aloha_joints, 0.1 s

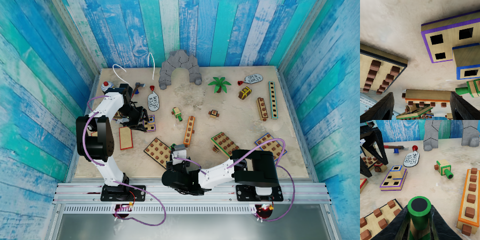R joints 88 107 48 26 71 38, 173 72 117, 95 23 -19, 22 -97 -11, 17. L joints -2 103 76 -67 27 -84, 305 216 87, -9 -46 -89, 99 -13 -3, 56. Camera -152 25 943, 49 2 -87, 0 -100 -2
[-0.037, 1.797, 1.321, -1.169, 0.477, -1.461, 0.61, 1.538, 1.875, 0.840, 0.449, 1.245, 0.666, 0.19]

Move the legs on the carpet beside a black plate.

[0.002, 1.808, 1.366, -1.112, 0.504, -1.572, 0.61, 1.528, 1.879, 0.846, 0.448, 1.226, 0.694, 0.00]
